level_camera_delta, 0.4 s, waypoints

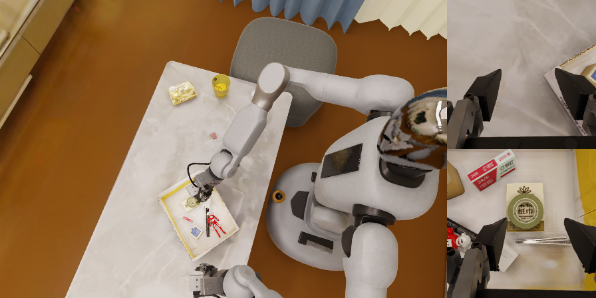R -118 1277 203, -43 87 -24, -51 -1 86, 59. L -87 1136 -117, -50 87 -3, -5 1 100, 58. Camera 1360, 1 95 31, 100 -1 0

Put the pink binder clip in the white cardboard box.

R544434542497505509501 L500500500500500500501
